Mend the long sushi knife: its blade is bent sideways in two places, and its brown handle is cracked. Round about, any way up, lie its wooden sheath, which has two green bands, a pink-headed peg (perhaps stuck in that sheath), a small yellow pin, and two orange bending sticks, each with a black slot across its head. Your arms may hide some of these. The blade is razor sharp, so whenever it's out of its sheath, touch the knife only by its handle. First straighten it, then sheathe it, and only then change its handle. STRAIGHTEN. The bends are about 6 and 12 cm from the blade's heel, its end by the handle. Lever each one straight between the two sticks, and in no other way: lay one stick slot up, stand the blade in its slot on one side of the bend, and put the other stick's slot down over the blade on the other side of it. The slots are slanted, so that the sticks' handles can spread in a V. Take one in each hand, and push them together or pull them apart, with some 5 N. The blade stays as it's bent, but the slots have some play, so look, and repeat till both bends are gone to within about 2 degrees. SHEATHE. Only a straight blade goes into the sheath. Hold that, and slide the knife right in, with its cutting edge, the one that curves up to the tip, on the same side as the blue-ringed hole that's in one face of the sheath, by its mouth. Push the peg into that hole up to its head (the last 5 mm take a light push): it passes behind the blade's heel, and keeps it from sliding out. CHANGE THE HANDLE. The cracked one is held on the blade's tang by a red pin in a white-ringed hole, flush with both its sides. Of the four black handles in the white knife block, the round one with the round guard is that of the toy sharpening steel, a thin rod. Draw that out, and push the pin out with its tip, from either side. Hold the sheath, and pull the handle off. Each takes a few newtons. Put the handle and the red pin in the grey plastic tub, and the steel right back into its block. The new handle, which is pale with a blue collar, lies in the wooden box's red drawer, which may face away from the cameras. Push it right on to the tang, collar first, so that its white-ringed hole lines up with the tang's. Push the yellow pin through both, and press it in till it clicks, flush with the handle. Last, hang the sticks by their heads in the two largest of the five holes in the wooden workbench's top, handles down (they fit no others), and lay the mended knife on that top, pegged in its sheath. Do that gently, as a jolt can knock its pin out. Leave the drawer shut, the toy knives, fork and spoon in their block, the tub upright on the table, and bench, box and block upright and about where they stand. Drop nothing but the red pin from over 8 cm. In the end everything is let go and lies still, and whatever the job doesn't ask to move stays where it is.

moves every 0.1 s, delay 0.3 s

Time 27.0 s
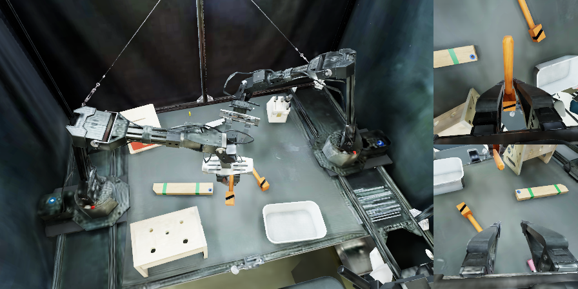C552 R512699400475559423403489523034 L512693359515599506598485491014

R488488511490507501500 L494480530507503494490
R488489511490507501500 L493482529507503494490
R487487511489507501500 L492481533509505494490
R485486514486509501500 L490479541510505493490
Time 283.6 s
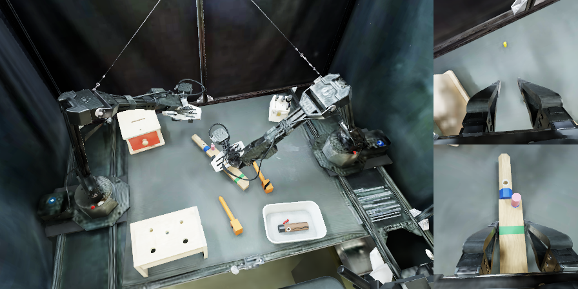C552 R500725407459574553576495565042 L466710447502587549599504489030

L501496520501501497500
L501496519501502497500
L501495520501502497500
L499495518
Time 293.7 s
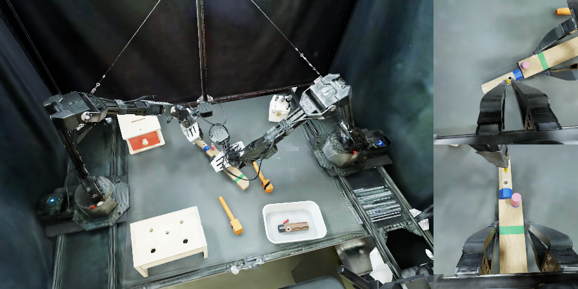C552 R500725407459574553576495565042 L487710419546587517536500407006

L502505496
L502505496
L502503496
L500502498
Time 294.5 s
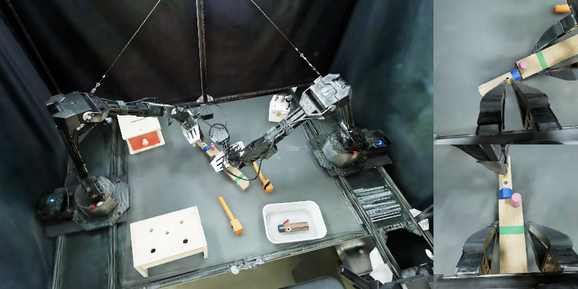C552 R500725407459574553576495565042 L487711418546587516534499406006

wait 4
L500503501
L501505500
L500507501
L500508500
L500505500
L500502501
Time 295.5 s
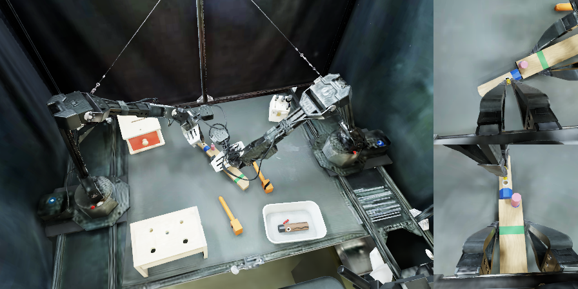C552 R500725407459574553576495565042 L487713418546587516534499406006

hold
hold
hold
hold
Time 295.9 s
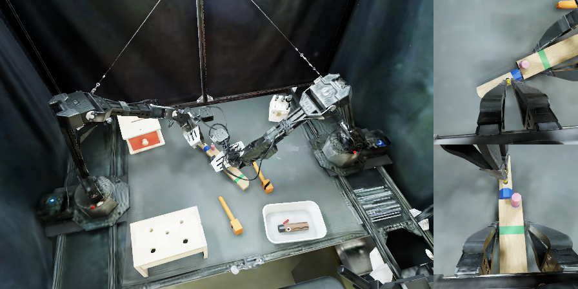C552 R500725407459574553576495565042 L487714418546587516534499406006

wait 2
L500503500
L500505500
L499507500
L500507499
L500508499
L499508500
L499506499
L499503499
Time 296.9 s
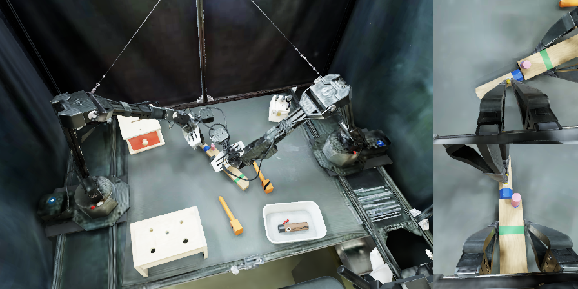C552 R500725407459574553576496565042 L488716418546587516534499406006

hold
hold
hold
L499502499
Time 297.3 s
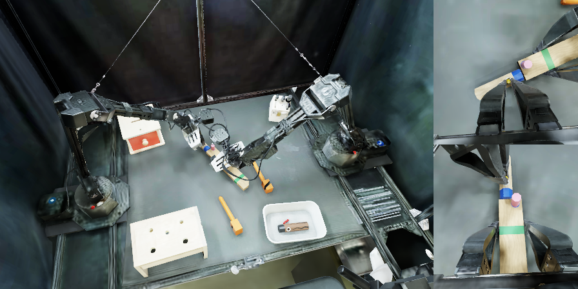C552 R500725407459574553576496565042 L488718418546587516534499406006

hold
hold
hold
hold
L500500499500501500514
L500500500500501500512
L500500500500500500508
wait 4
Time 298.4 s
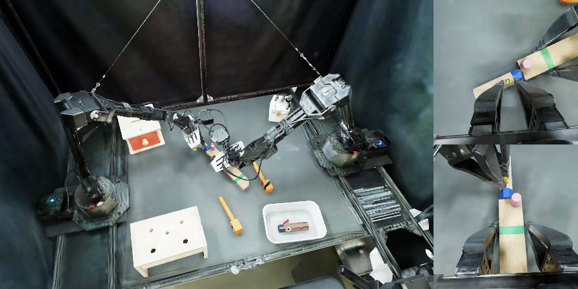C552 R500725407459574553576495565042 L488718418546587516534499406017

hold
R500500500
R500502499
R500502499 L501496500
L501494500
R500502500 L500492500
R500502501 L500491501
R500502500 L502488502
L503485502
L505483502
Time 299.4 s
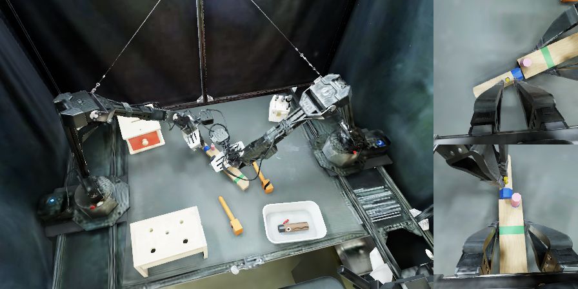C552 R499725407459574553576495565042 L487718418545588515534499406017

L505484503
L505486503
L504489504
L505490504501500498483
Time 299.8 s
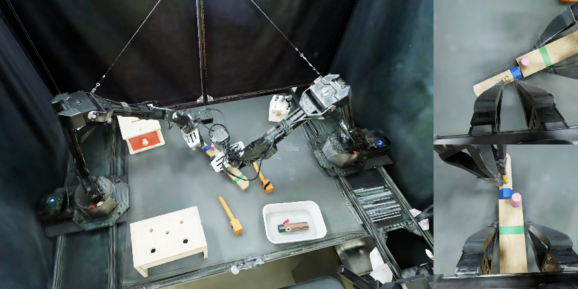C552 R499725407459574553576495565042 L486716417544588515534499406017

L504490503501500498483
L505490503501500498495
L504493502
L502496502
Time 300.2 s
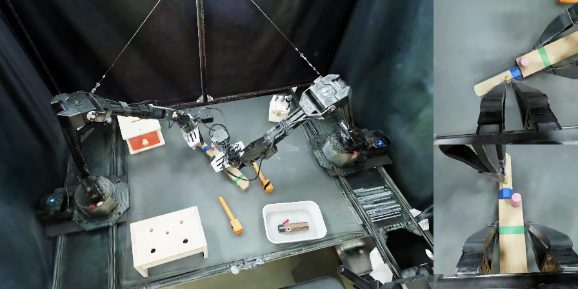C552 R499725407459574553576495565042 L487716417544588515534499406005

L501497501
hold
hold
hold
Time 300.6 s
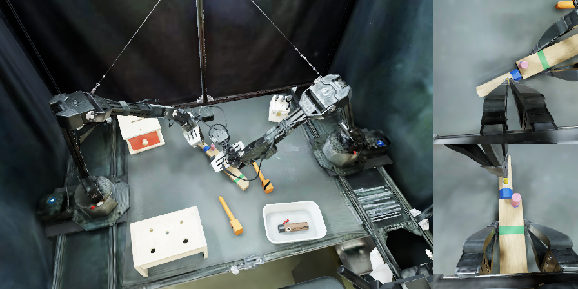C552 R499725407459574553576495565042 L488714418545588516534499406000

hold
L500503500
L500505500
L500506500
L499509500
L499512499
L497514498
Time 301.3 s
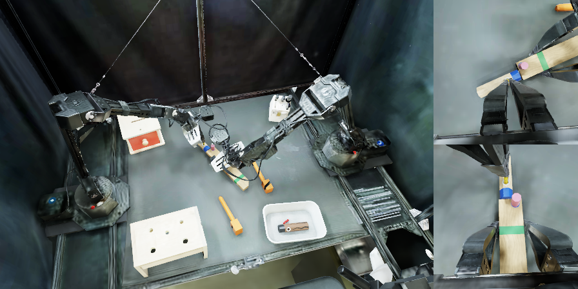C552 R499725407459574553576495565042 L488713418546587516535499406000

L497515498
L496516497
R500500500 L500500500500500500500
R500500500 L500500500
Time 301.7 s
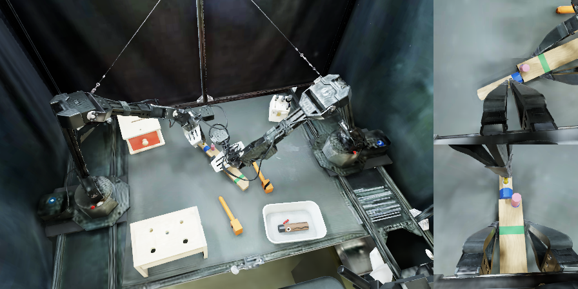C552 R499725407459574553576495565042 L489714419547586517535499406000

hold
hold
hold
hold
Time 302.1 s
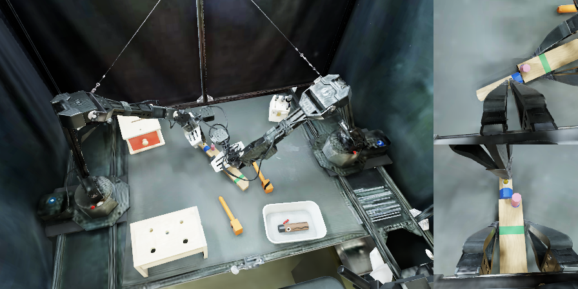C552 R499725407459574553576495565042 L489715419547586517535499406000

L499500500
L498500499
L497500498
L496499498
L496500497
L496502497
L496506497
L496508498
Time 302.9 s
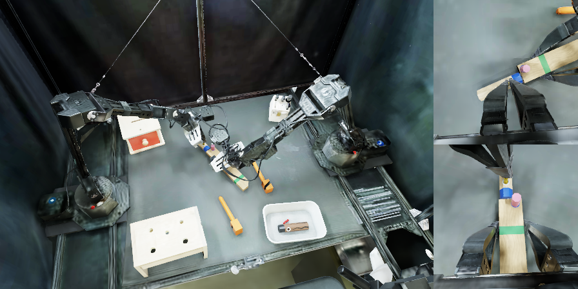C552 R499725407459574553576495565042 L489714419548586517535499406000

L496511497
L496513498
L495516497
L495516497
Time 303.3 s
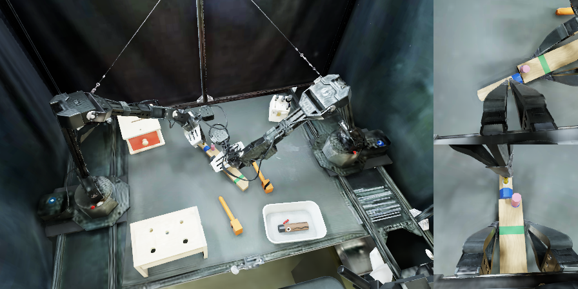C552 R499725407459574553576495565042 L489713419549585518535500406000

L495516497
L494518496
L494518496498500502500
L494517496
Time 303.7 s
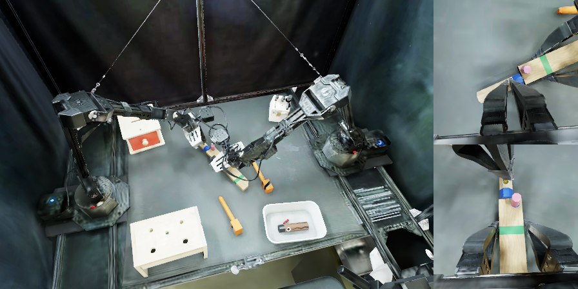C552 R499725407459574553576495565042 L490715419549585518535500406000

L494515496498500502500
L494512496498500503500
L494512496498500503500
L493512496498500503500
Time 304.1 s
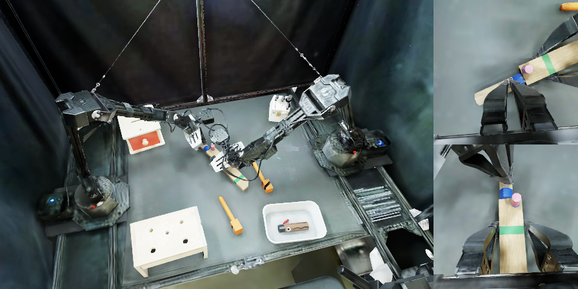C552 R499725407459574553576495565042 L490718419550585518534500406000

L494511496498500503500
L494511497498500503500
L494511496498500503500
L494512496498500503500
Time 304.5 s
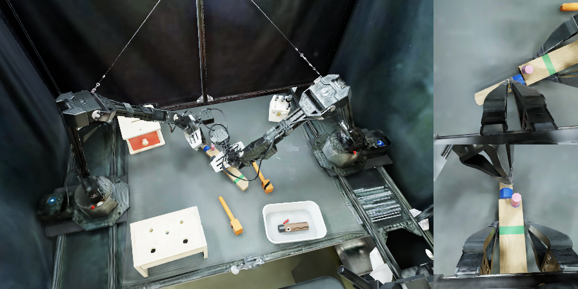C552 R499725407459574553576495565042 L490718419550585518534500406000

L494511496498500502500
L494502497
L494492498499500502500
L495483498500500501500
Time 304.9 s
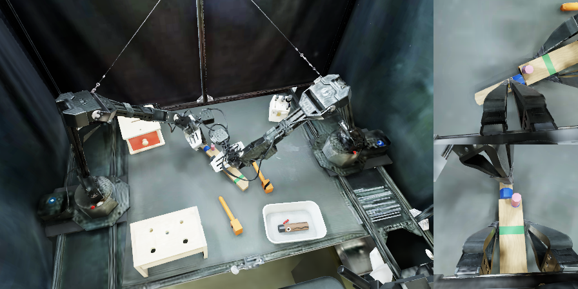C552 R499725407459574553576495565041 L490718419550585518535500406000

L498475501502501499500
L501479502
L501488502
L501492503
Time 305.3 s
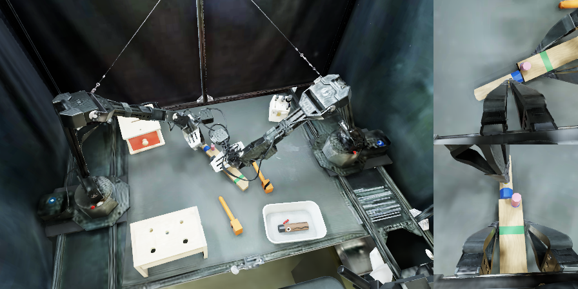C552 R499725407459574553576495565041 L488716418548586517534500406000

L501493503
L501494503
L502494503
L501496503
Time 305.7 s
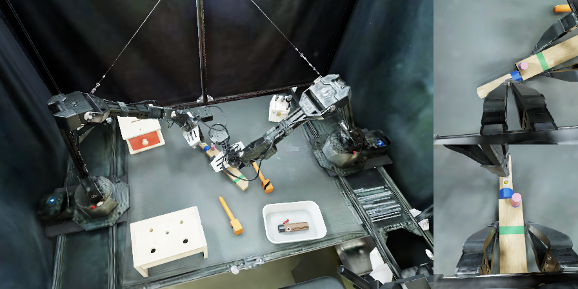C552 R499725407459574553576495565041 L488713418548586518533500406000

L500498502
L500499502
L500499501
hold
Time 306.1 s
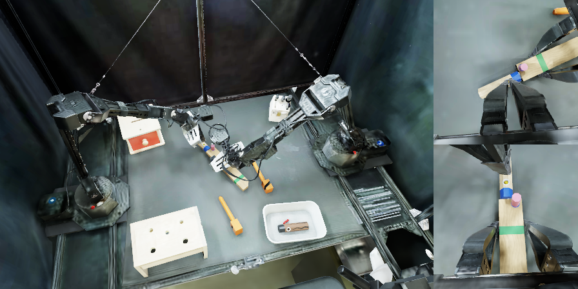C552 R499725407459574553576495565041 L488712419549585518533501406000

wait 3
L493488503
L487475506
R500492500 L480467511500503500500
R500482500 L477466512500506500500
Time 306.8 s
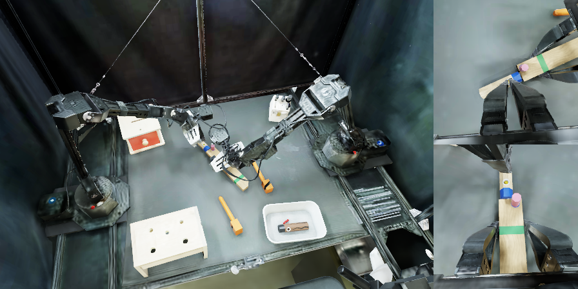C552 R499725407459574553576495565041 L488711419549585518534501406000

R498471497500499501490 L475466512500509500500
R495462495499498502490 L474467510499510500500
R490457483499492503490 L474468509499511500500
R487455474499488503490 L473467510499512500500
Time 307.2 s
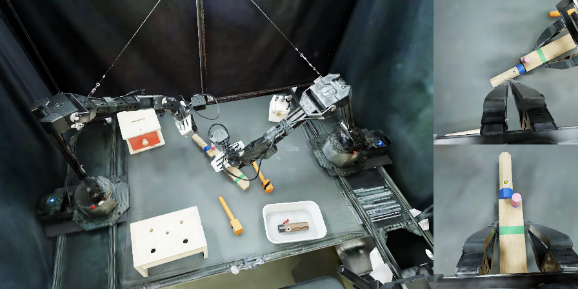C552 R500724407460575553575494565041 L481700422550585516529501404000

R484457467499485503490 L484479507499508499500
R484459466499485503490 L494490502499503499500
R487466472499488503490 L502498499
R487468473499488503490 L503500498
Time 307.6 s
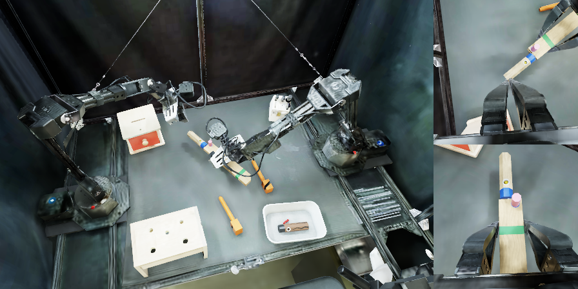C552 R497712402455574549568493573041 L471689426551585509516501401000

R485468470498487503490 L503500498
R485470471498488504490 L503500498
R484471468498488504490 L502500498
R483471466498487503490 L502500499
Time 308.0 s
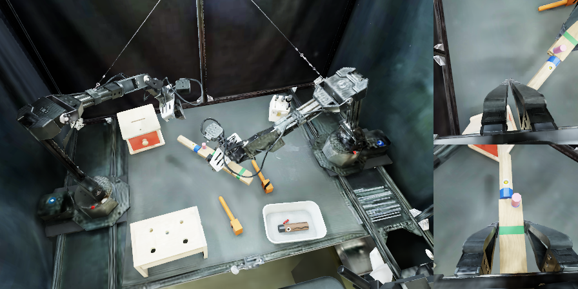C552 R493704394448574543557493582041 L470687426551585509515501401000

R484473467498487503490 L502501499
R483475466498487503490 L501501499
R482478464499486503490 L502501499
R483482465499487503490
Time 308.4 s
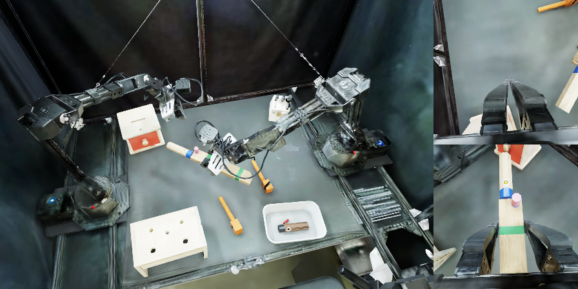C552 R487695383440573532542495590042 L470687426552585508515501401000

R483484463498487502490
R481484462499486502490
R482484464498487502490
R482484463498487502490
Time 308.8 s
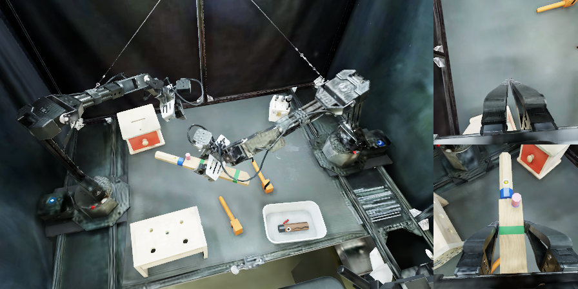C552 R481689372434572522527495596042 L471687426552585508514501401000

R482484461498486502490
R484486465498488502490
R484488462497488502490
R482489460498487502490
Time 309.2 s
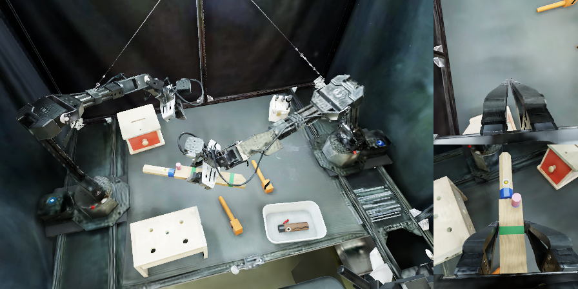C552 R475686361431572511511495599042 L471687426552585508514500401000

R486490467498489502490
R487492466498489502490
R485494463498488502490
R489493471497491502490
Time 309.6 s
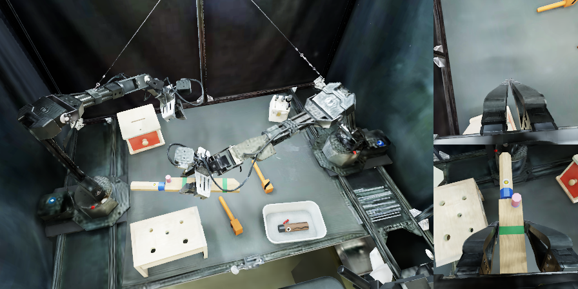C552 R469684350430572501496495600042 L471687426552585508515501401000

R490494471497491502490
R488494470497491503490
R489494472498492502490
R492496474498493502490
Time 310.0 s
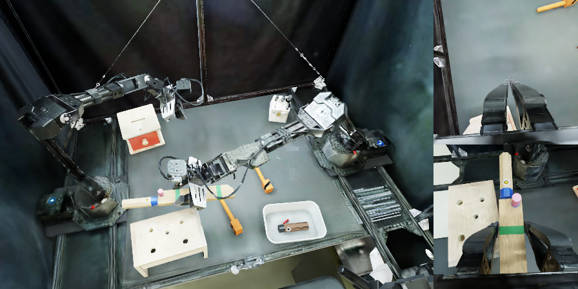C552 R465684340430571492483495598042 L471687426552585508515501401000

R493495477497493502490
R494496480497494502490
R495494483497495502490
R497492486498496502490
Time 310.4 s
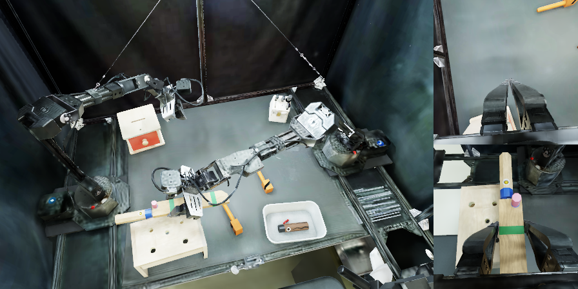C552 R461686332431571486474495597042 L471687426552585508515501401000

R498494490498498502490
R499495492498499502490
R500496494498499502490
R499497495498499502490
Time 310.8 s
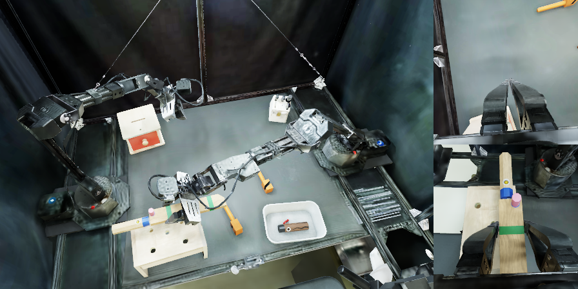C552 R459688328432571482470495595042 L471687426552585508515501401000

R500498495497499502490
R500498497
R501496496
R501492497
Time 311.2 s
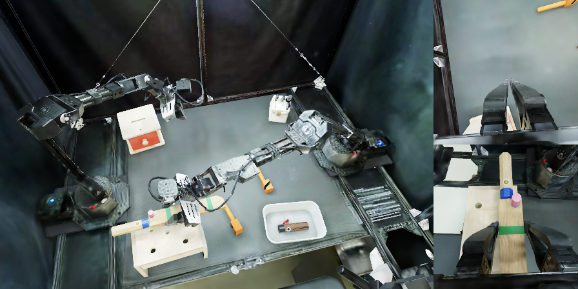C552 R459689327431570482469495595042 L471687426552585508515501401000

R500490497
R500489497
R500488497
R500489497
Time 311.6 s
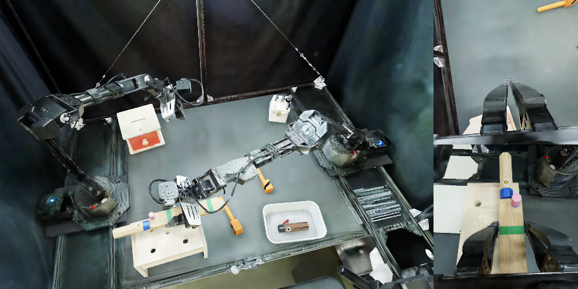C552 R459691327432571481468495595042 L471687426552585508515501401000

R501490498
R501491498
R500492500
R501495499
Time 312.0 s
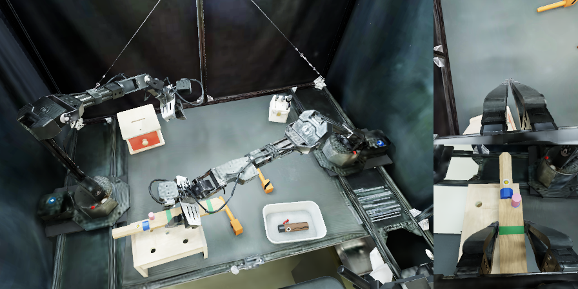C552 R459691327431570481469496595042 L471687426552585508515501401000

R501498499
hold
hold
hold
